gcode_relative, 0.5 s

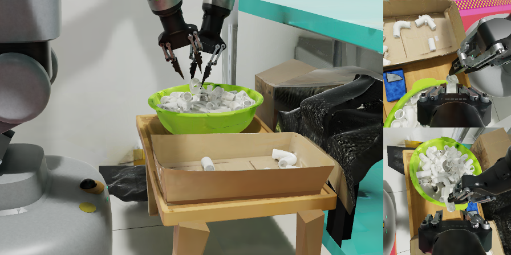R 386 4 210, 34 29 -89, 94 -16 31, 42. L 404 31 175, -27 -11 -96, -93 27 24, 23. Camera 186 -1129 477, 16 93 -33, 98 -17 0

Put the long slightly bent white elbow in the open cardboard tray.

T1 G91 G1 X8.3 Y6.8 Z-18.7 A-0.1 B-0.1 C0.0 S43.4
T2 G91 G1 X0.0 Y0.0 Z0.0 A0.0 B0.0 C0.0 S4.8
